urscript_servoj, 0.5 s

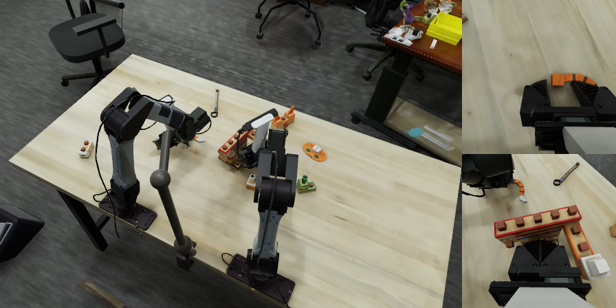R joints 19 100 49 8 -38 -29, 370 3 67, 35 77 -54, 91 -41 -1, 0. L joints -14 102 53 -33 -45 -80, 329 307 18, 25 67 -70, 94 -35 0, 58. Camera -382 -345 1064, 56 29 -78, 47 -88 0
servoj([0.3323, 1.7519, 0.8600, 0.1432, -0.6583, -0.5104]) # right
rq_move(255) # right
servoj([-0.2369, 1.7827, 0.9181, -0.5763, -0.7921, -1.3882]) # left
rq_move(97) # left

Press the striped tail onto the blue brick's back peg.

servoj([-0.2369, 1.7827, 0.9179, -0.5762, -0.7969, -1.3851]) # left
rq_move(207) # left
